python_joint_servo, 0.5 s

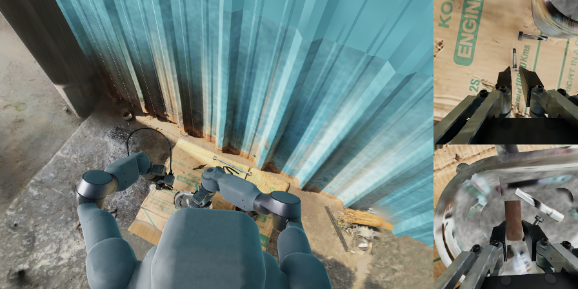R joints -17 87 -61 50 -21 6 -55, 378 95 40, -14 24 -96, 60 80 11, 22. L joints 6 -57 82 -42 -28 -13 43, 465 241 35, -4 -37 -93, -99 11 0, 12. Camera -16 -6 1479, 46 2 -89, 7 -100 1
right.servo_j([-0.291, 1.511, -1.056, 0.869, -0.372, 0.110, -0.961])
right.gripper.move(0.022)
left.servo_j([0.105, -0.999, 1.436, -0.732, -0.494, -0.227, 0.752])
left.gripper.move(0.012)

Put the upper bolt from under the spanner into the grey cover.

right.servo_j([-0.254, 1.463, -1.036, 0.966, -0.331, 0.096, -1.042])
right.gripper.move(0.037)
left.servo_j([-0.023, -0.840, 1.410, -1.020, -0.458, -0.092, 0.799])
left.gripper.move(0.000)
